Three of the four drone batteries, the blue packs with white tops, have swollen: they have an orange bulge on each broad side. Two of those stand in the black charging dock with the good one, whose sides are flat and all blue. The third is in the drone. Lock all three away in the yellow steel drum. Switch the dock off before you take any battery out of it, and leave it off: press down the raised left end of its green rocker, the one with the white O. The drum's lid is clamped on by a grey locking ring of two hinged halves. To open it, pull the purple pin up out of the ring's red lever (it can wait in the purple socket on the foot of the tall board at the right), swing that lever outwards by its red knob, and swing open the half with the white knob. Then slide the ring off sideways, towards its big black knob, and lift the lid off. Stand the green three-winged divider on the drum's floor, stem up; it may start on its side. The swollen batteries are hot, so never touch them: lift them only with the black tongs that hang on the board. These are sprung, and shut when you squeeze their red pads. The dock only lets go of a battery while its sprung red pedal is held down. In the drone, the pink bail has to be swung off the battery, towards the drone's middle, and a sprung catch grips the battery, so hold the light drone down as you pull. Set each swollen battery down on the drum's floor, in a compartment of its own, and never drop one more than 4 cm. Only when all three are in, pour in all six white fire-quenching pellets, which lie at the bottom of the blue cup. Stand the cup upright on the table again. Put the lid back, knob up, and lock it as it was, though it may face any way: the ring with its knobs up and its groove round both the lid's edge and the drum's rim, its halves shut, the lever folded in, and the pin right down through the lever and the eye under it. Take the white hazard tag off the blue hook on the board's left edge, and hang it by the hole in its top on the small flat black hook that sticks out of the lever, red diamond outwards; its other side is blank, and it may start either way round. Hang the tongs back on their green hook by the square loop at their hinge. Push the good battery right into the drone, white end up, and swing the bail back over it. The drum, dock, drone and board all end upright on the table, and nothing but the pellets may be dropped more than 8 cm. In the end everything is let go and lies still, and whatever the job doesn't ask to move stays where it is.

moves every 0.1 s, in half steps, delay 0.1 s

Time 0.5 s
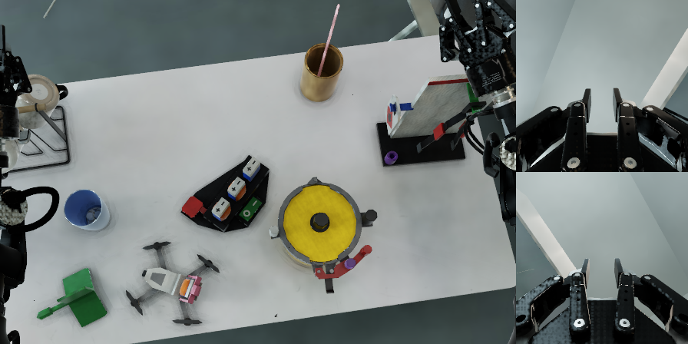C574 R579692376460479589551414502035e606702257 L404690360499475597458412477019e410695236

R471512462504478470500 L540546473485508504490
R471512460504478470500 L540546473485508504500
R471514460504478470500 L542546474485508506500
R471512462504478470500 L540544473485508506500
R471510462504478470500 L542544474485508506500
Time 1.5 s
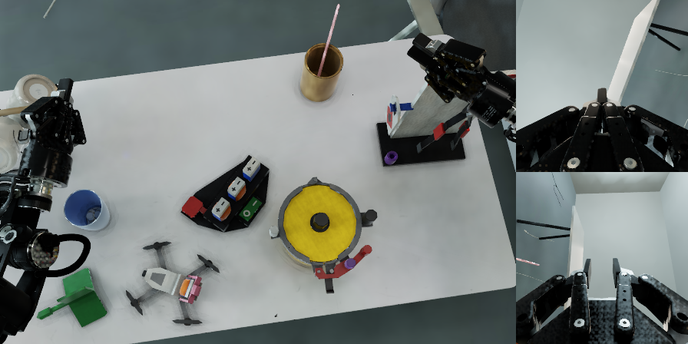C574 R562700355423505563496400504032e615693254 L427712347515501599465407507000e402694224

R469510459508478471500 L542542474485510506500
R471510460510478471500 L544544474487510506500
R472512456510478473500 L542544476487508504500
R474514456510478473500e510466497 L544544474485508504500
R476518456510476471500e510460499 L544542474485508506500
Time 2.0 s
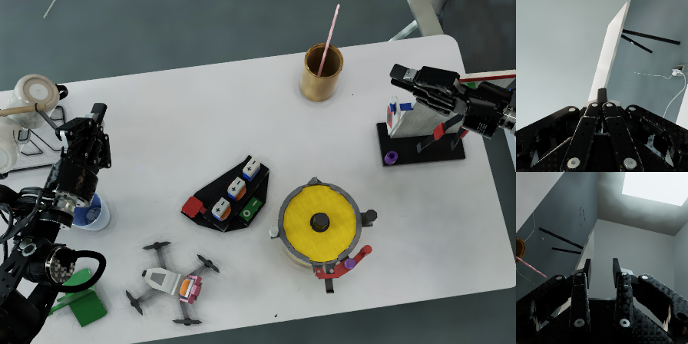C574 R554704344415523547470405493032e616689254 L438723341522515596470407521000e401694223

R482514457510478471500 L544542474485508506500
R480516457512478473500 L544540476485508504500
R482522455512478473500 L548540477487510504500
R484526453512478473500 L548540475487510504500
R486526454512476473500 L548540475485508504500
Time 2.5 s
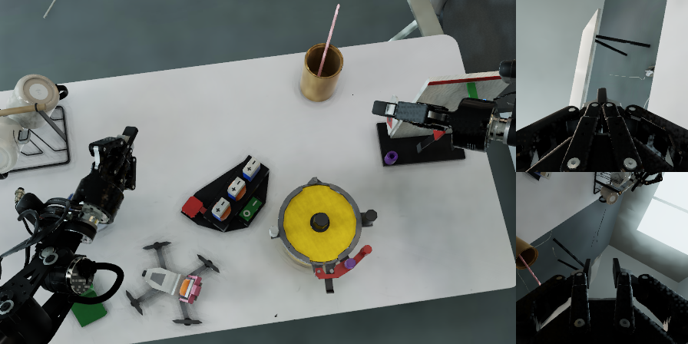C574 R549711332415542533450417475032e618681253 L450734334528528592477409535000e401694224

R490530454512476473500e505468497 L548540477485508504500
R492528454512476473500 L550540477485510504500
R494528455514478474500 L548540475487510506500
R492532454514476476500 L550538475487510504500
R497536453512476475500 L550538475485510504500
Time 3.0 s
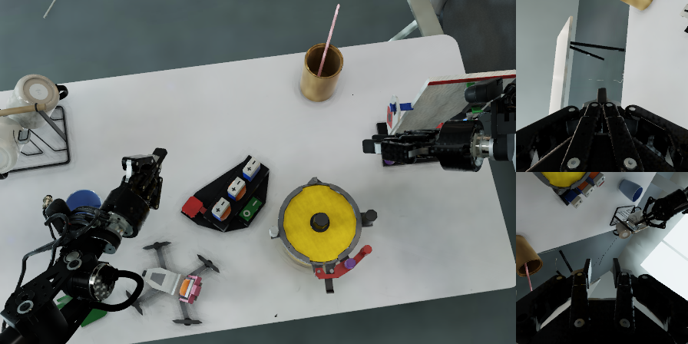C574 R547720320422559521439436454032e620676252 L461745328533542585484414548000e403696226

R496534455512476475500e503474494 L548538477485508504500
R497536453514474476500e503470494 L550538477487508504500
R496532455515474478500 L550540475487510504500
R495534453515474478500 L550540475485510504500
R495538451513474478500 L548540477485508504500
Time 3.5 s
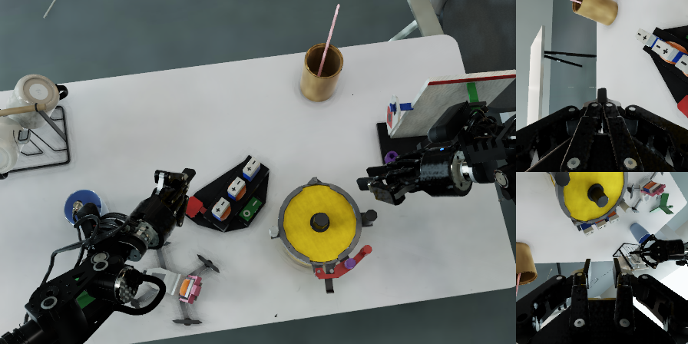C574 R547730308434574512439457434032e621671250 L473756321537554576492421560000e407698231

R497538451513474480500 L548538477487508504500
R497538451515472480500 L548540475487510504500
R497540449515472480500e498480498 L548540477485510506500
R495540449513472480500e496478501 L546540478485508506500
R496534455515472480500 L545534480490508503500
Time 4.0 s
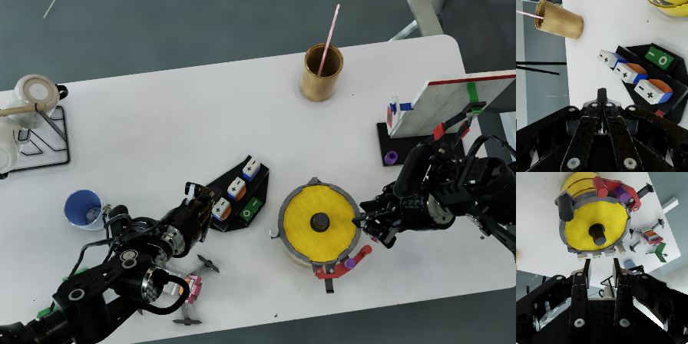C574 R547741295447585508451477416032e621669249 L485767315540565565501429571000e413700236

R493536452514472484500 L539532479490508503500
R494532457510476487500 L533528482490506503500
R496530461506480489500 L528522488492504503500
R496524469505484493500 L522520489493504503500
R496522471505486495500 L520516491495504503500
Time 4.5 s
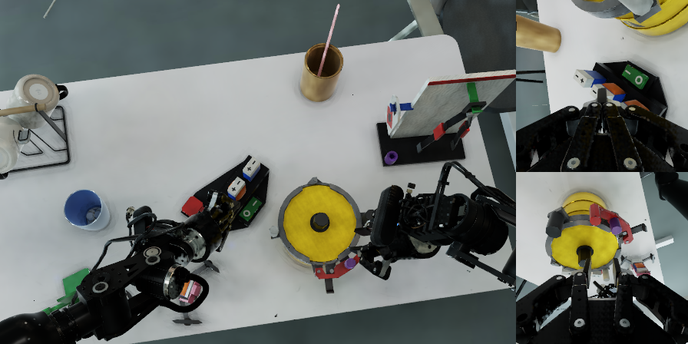C574 R546749285458590507468493405032e620668250 L493775310542571557506436576000e418703240

R499518480505490495500e493490505 L515514492496504501500
R499514482503490494500e493488507 L515512492496502501500
R495506489505492497500 L511510494
R496508487505492497500 L513508494496502501500
R498510486503492496500 L509510495
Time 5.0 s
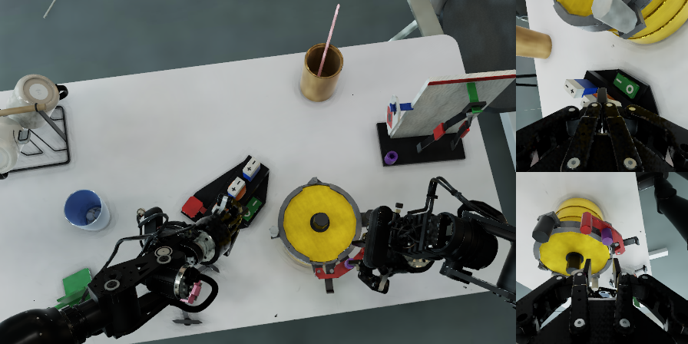C574 R546753281461592507476498403032e619668251 L497778308542574553509439578000e421704242

R500512486502494498500 L508508497498502502500
R500512488503494496500 L509510495498502502500
R500510486501494496500e493490507 L511510495496502501500
R499506492e493490505 L507506495
hold
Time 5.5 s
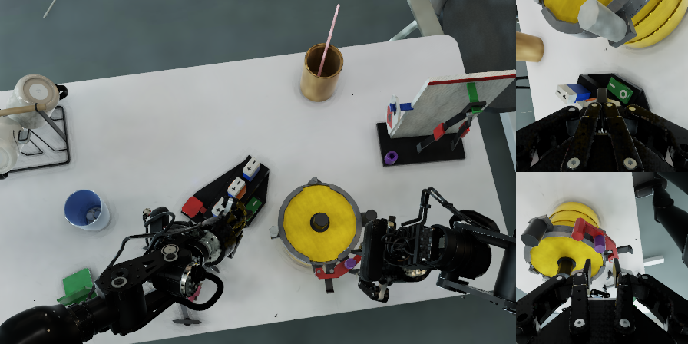C574 R546756278463593507481500402032e618667252 L499780307541576550511441580000e423704243

hold
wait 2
R495514503 L501518506
R495526507 L500536512500502500500
R498532500 L501546508
R500528498 L502546502
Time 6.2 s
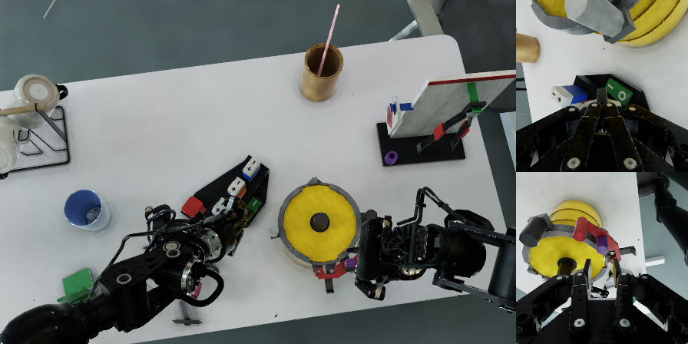C574 R545758279463593507482501402032e617668254 L499784309542576550512441580000e426706243

R501524496 L502542498
R502522498 L500536498
R502518498 L500528498
R502516498 L500524498
R500516498 L500520500
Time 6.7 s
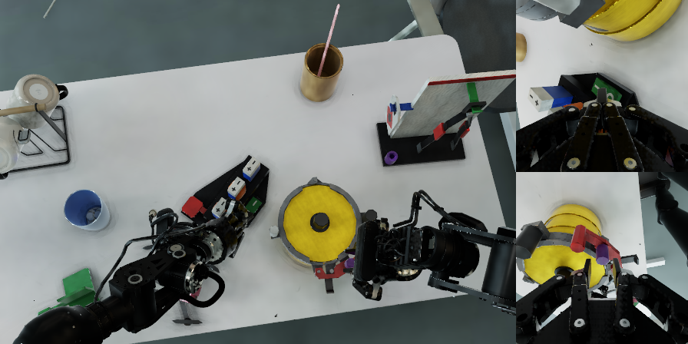C574 R545763279463593507482501402032e616671255 L499793309542576550512441580000e429710242

R503516496 L500518500
R503510496 L502510500
R502510498 L502510498
R500514498 L500512500
R502512498 L498516500
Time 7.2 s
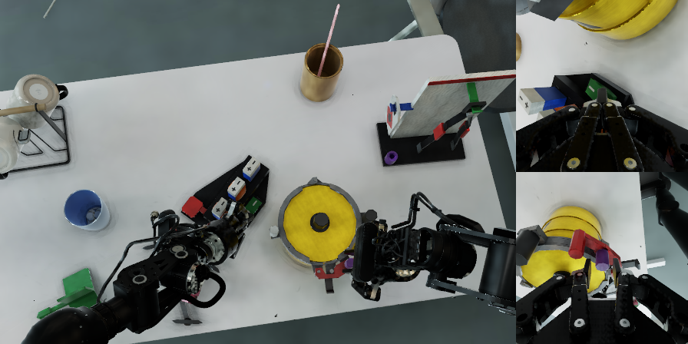C574 R545766279463593507482501402032e616672256 L499797309542576550512441580000e431712242

R502506498 L500516500
L500512498
R501502496 L500506498
R501502496
hold
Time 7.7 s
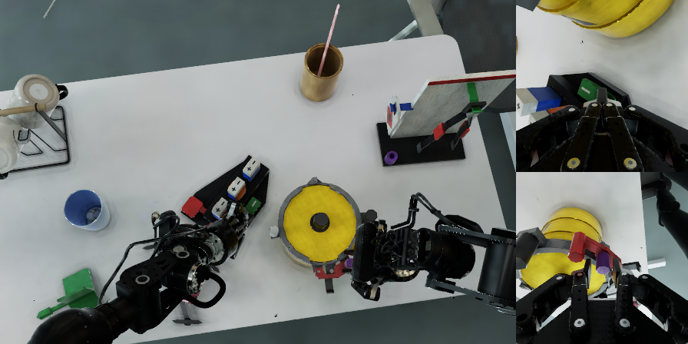C574 R545767279463593507482501402032e615673256 L499799309542576550512441580000e432713242

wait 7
R500500500500500500468 L500486500
R500500500500500500468 L500472500
R500500500500500500482 L497460504
R500500500500500500482 L495456505
R500500500500500500482 L495456505
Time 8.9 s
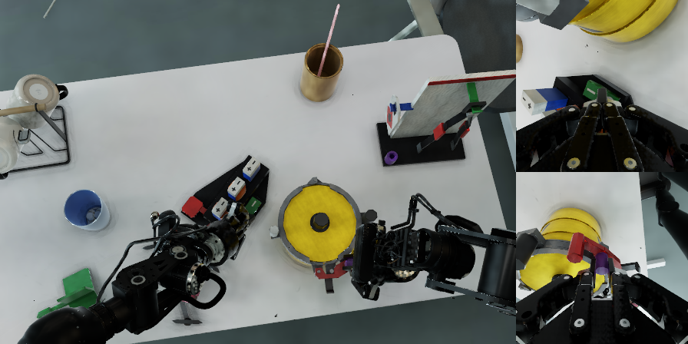C574 R545767279463593507482500402018e616673256 L500794308542576549512442580000e430711242

L495454503
R500484500 L493456493498500502500
R500470500 L488456484493500505500
R499460504 L483466479491502509500
R501460504 L483474475491502509500
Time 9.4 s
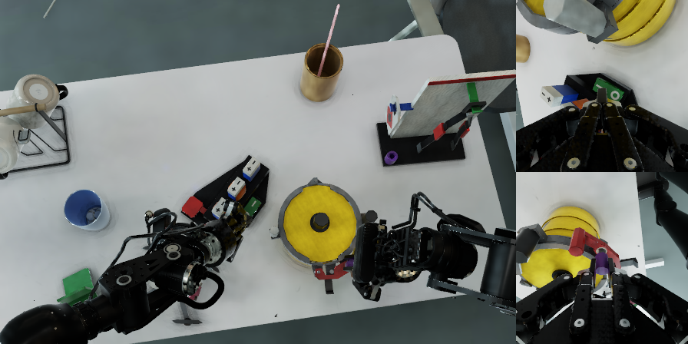C574 R545764278464593506482500402018e616671255 L498784305540579546514445583000e425705243

R501446510502502500490 L482480471489502508500
R500434516502506500490 L482482469489502508500
R498450544504516503490 L480482473488500510500
R499472566504526501490 L482482471488502510500
R501484577502530498490 L484480471489502508500
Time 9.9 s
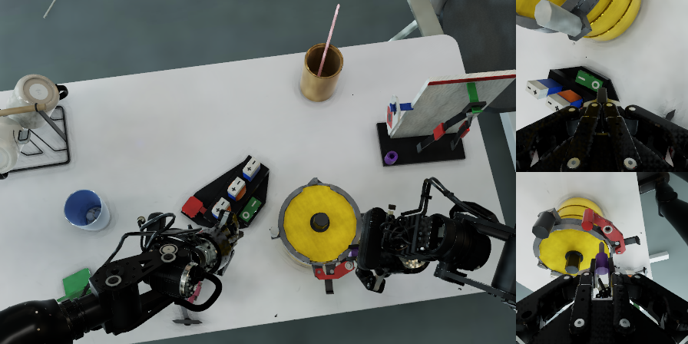C574 R545752283464593509474499404018e617666254 L494781296534587535519457588000e421698245

R497486574502528500490e477486521 L482482471489502508500
R501488575502530500490e475484521 L482482471489502508500e500450516
R501486577504530501490 L482480471489502508500e503444519
R505494576504530501490 L483474479492502511500
R508498574502530500490 L482478473490502511500
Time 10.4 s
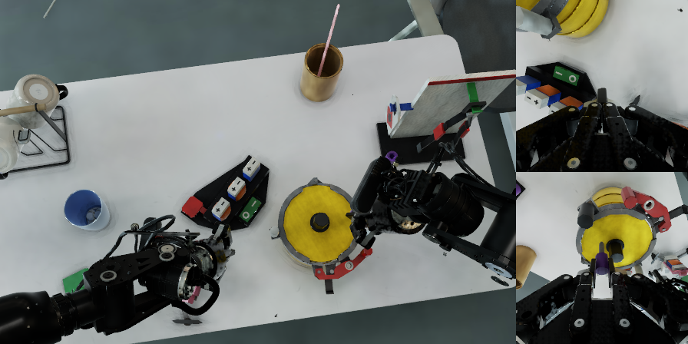C574 R546749302468593519448500415018e612665258 L489778286527593524524470592000e421688247

R516508569500530498490e473496520 L484482469489502508500
R519514567502530498490e471496520 L484482473489502508500e510450512
R523520566502530500490 L485484476491502509500e514444514
R528526559502530500490 L490478486495502507500
R535538550500530498490 L492482483493502507500
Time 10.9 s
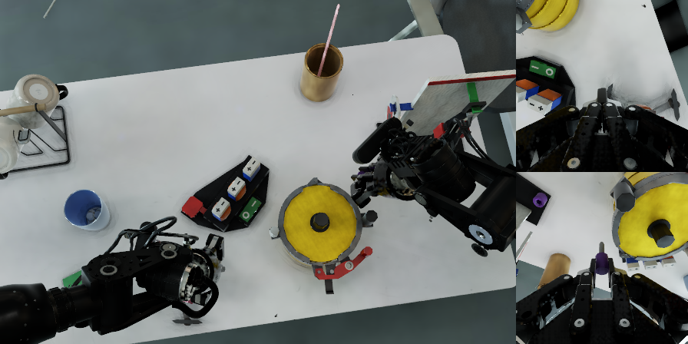C574 R551753318475593528426500433018e606666263 L485774278520597513527482595000e422679250

R536542544500530500490 L488488482493502507500
R539546538500532500490 L490490484495502505500e515460508
R542548534500532500490e486520510 L492490483495500503500e519456509
R540548532500530500490e484522510 L497484493497502504500
R542546534502530498490 L497488493497502504500
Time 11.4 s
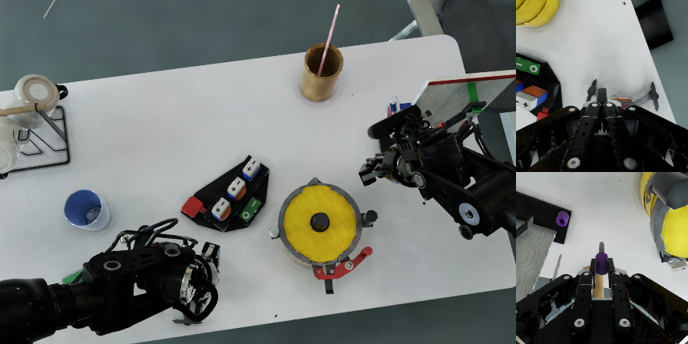C574 R560764328483593533410499457018e603673266 L482772273515599506528490595000e425671251

R540546530502528498490 L497492492495502503500
R536544527500526500490 L496494487e520466505
R531538525500524500490 L497494492498500502500e523462505
R527532522500520500490 L498488498499502504500
R521526519500516500490 L498490498
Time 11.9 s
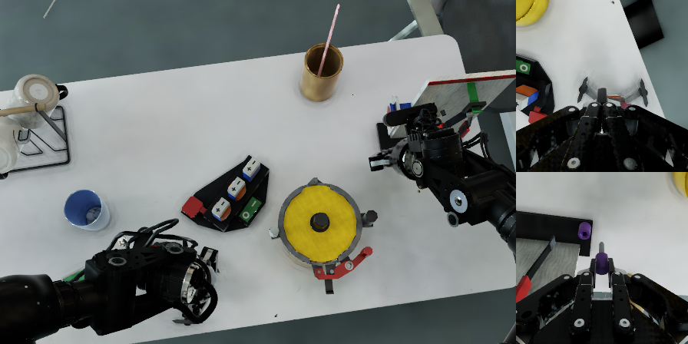C574 R570775335493593536402500479018e599680268 L481771270512599502529494596000e428665252

R518520517502514500490 L497494493498502502500
R512516514502512500490 L495496493495502503500e524470503
R512514512500510500490 L497494495e530464504
R510510512502508500490 L499490504
R509510509502508500490 L501492496500502502500
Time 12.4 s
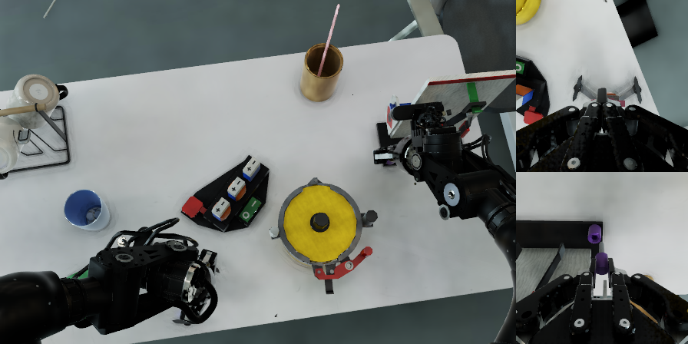C574 R574780338497593537401500490018e596685269 L480770268510599499530498595000e432660252

R505504507 L501496496e524476501
R505504507 L498496498e530472502
R507506509500506500490 L500492502500502502500
R511508508500508500490 L499494496
R509508507500506500490 L499496496498500502500
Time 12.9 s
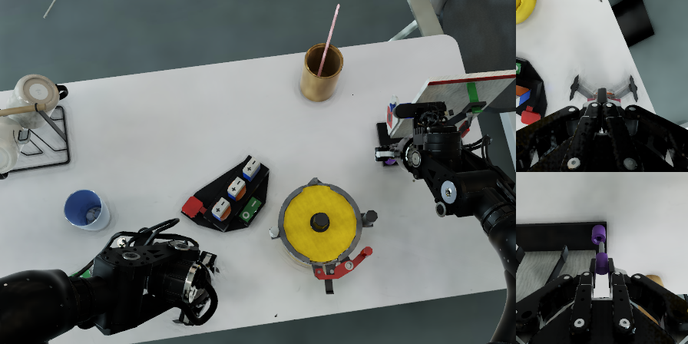C574 R576783339498593537400500495018e595687269 L480770267509600497531500595000e436656252

R505504507 L499496496e518484499
R499500504 Le516484500
L501496504
hold
hold
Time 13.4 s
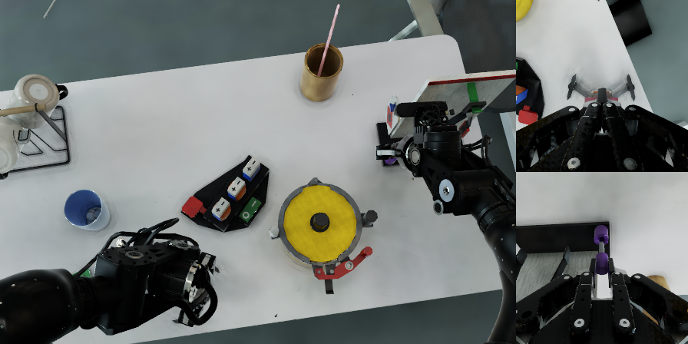C574 R577783340499593537400500497018e594688270 L479769266508600496530501595000e438655253

hold
R502506502 L502514500
R502514502 L502528500
R500518500 L500538498
R500518500 L500540498
R500516500 L498538498e517524510
R500516500 L498536498e517522510
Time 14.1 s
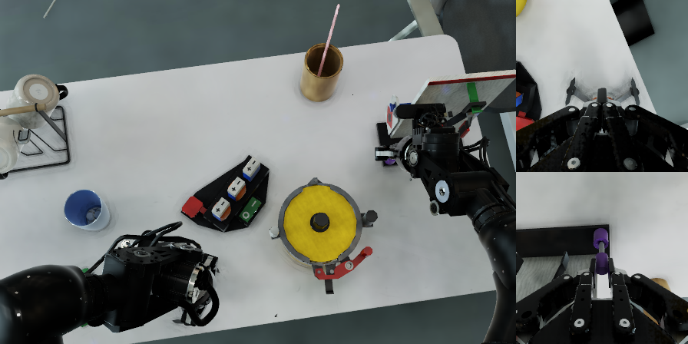C574 R577787340499593537400500497018e592691270 L480777266509600497531500595000e440659255

R500518500 L494518501
R500520498 L488502502
R500520498 L472490510
R500518498 L462484515
R500516498 L455486518
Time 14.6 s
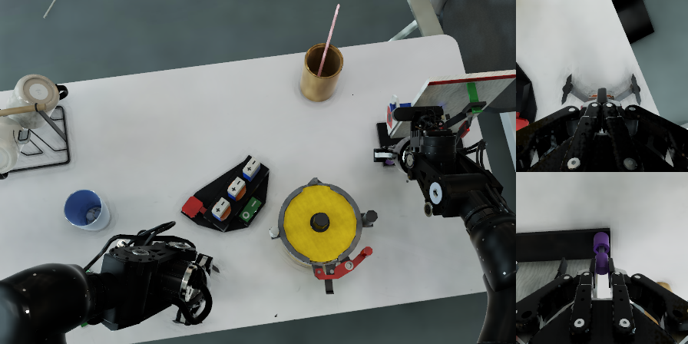C574 R577791341499593537400500497018e590694270 L476779267509600496531501595000e439661255

R500516498 L455490518
R500516498 L455498520
R500516498 L455502520
R498510498 L455508516
R498504498 L456514514
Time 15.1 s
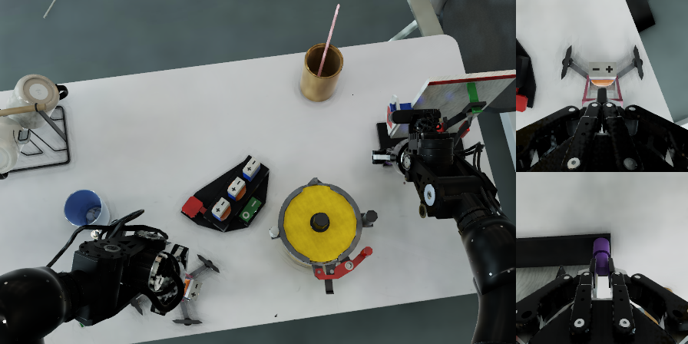C574 R577794341499593537400500497018e587697269 L465778271509600497531501595000e434659253

L460518512
L464522511
L471522508
L475520505
L481518503e505508505
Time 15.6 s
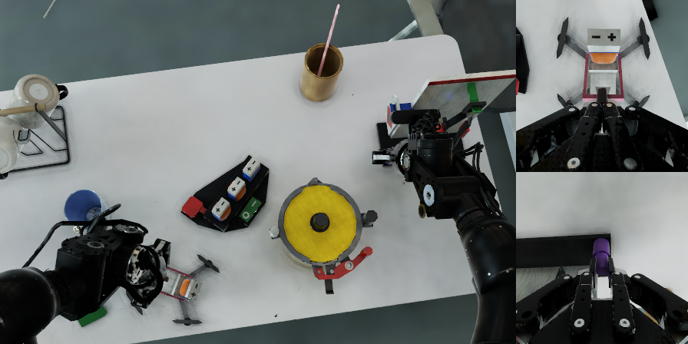C574 R577794341499593537400500497018e587697269 L457783274509600497531500595000e431662252

L483516504e509508505
L489512505
L492512503
L492514503
L492514503
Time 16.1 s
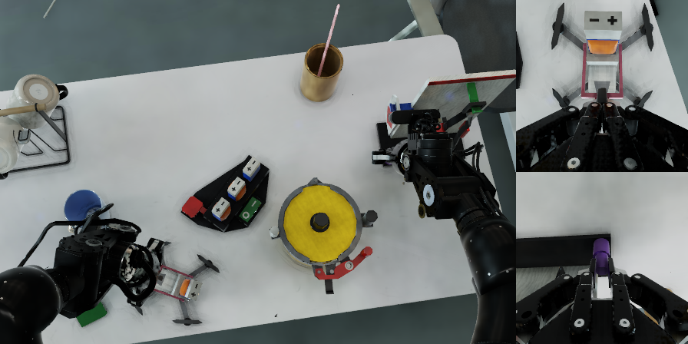C574 R577794341499593537400500497018e587697269 L454786275509600496531501595000e432664253

L492512501
L492512501
L494508501
L498504502
hold
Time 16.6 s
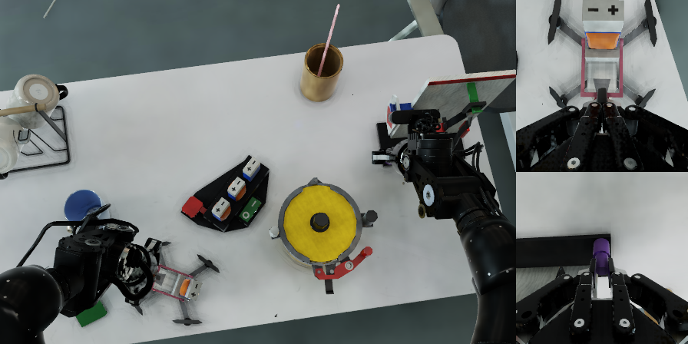C574 R577794341499593537400500497018e587697269 L452788275509600496531501595000e431666253

hold
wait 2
R500502500500500500518 L498476500500500500536
R500502500500500500518 L498450500500500500536
R500500500500500500515 L505432507504504503526
R505494505 L509426509506508503507
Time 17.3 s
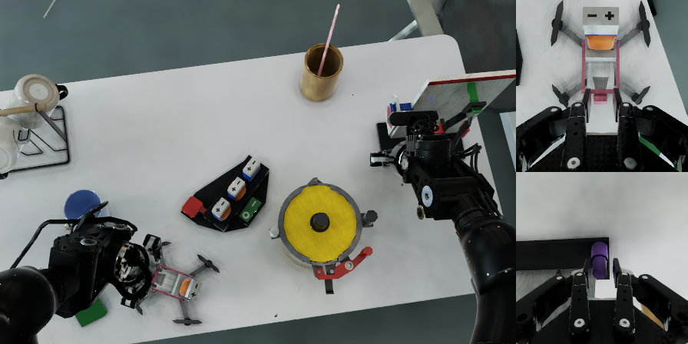C574 R576795340499593537400500497033e587697269 L452782275508600496532501595031e431662252

R505496507 L507454507504506501500
R503472507 L520474513508516503500
R500452502 L540478514509528505500e546474507
R497436492498502502500 L550476517511534506500e555472508
R493434477494502501500 L546480517511534506500
